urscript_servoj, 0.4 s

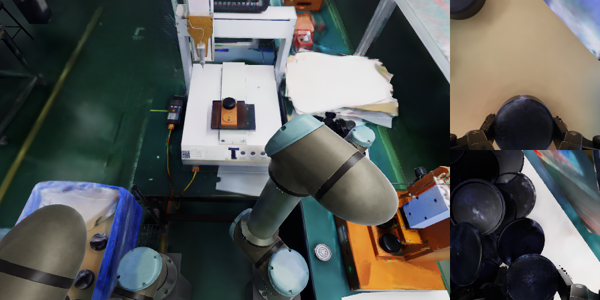R joints 40 -79 126 -140 -89 -104, 397 -467 26, 3 0 -100, -81 58 -2, 54. L joints 167 -87 138 -141 -91 37, -41 595 17, 1 0 -100, -64 77 -1, 61. Camera -107 -27 993, 54 0 -84, 2 -100 1
servoj([0.7032, -1.3728, 2.2063, -2.4397, -1.5507, -1.8151]) # right
rq_move(99) # right
servoj([2.9103, -1.5183, 2.4111, -2.4650, -1.5856, 0.6501]) # left
rq_move(76) # left

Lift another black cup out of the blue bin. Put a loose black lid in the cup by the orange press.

servoj([0.7032, -1.3775, 2.2043, -2.4329, -1.5507, -1.8151]) # right
rq_move(218) # right
servoj([2.9045, -1.5429, 2.4082, -2.4415, -1.5779, 0.6443]) # left
rq_move(193) # left
